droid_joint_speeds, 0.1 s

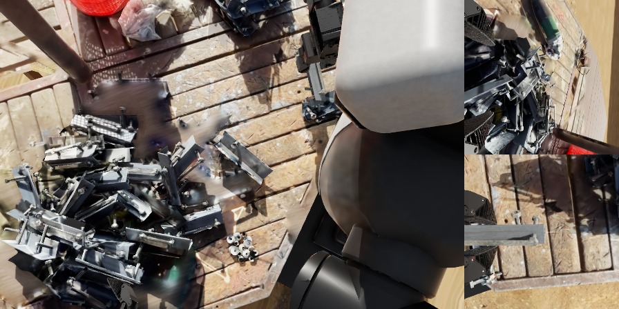R joints 1 -63 56 -135 -122 -28 -76, 167 -229 115, -5 -4 -100, -79 -61 7, 30. L joints 15 8 43 -110 -14 29 -67, 376 453 208, 76 -28 -58, -35 -94 0, 92. Camera 171 210 1165, 7 -15 -99, -90 -45 0

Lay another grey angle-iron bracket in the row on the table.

[-0.35, 0.38, 0.24, 0.21, 0.23, 0.58, -0.25, 1.00, 0.00, 0.00, 0.00, 0.00, 0.00, 0.00, 0.00, 0.00]
